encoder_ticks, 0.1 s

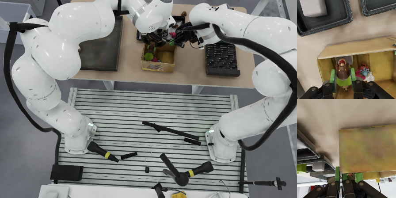R joints 15 -1 10 -136 61 140 74, 471 -95 93, 5 64 -77, -100 8 0, 4. L joints -29 13 -16 -109 11 117 -39, 435 20 93, 2 12 -99, -19 -97 -12, 27. Camera -203 7 988, 34 1 -94, 5 -100 0
2214,2035,2166,501,2738,3640,2890,4,1718,2198,1860,804,2170,3375,1601,27

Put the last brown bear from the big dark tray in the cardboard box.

2214,2035,2166,501,2738,3640,2890,0,1718,2209,1862,791,2180,3402,1594,10
